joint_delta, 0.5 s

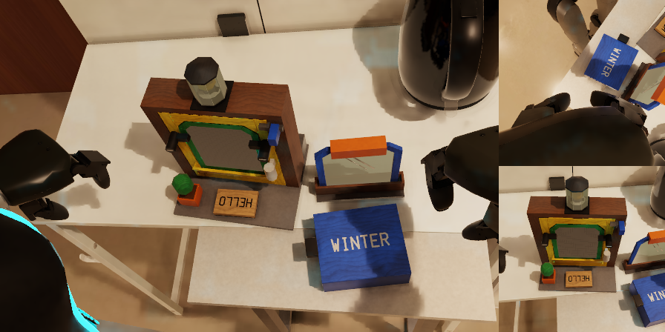R joints -63 -102 80 12 14 -40 12, 252 -267 188, -25 25 -93, 74 67 -2, 27, tips -30 66 127, -27 100 122, -56 44 54. L joints -27 111 -54 -36 3 4 18, 233 197 154, 9 -3 -100, 76 -65 9, 53, tips 9 53 133, 6 114 136, 43 41 59. Camera 22 -196 708, 44 27 -86, 21 -96 -20

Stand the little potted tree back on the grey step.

R500500500500500500500507t500500500m500500500 L510568457677317266460510t500500500i500500500
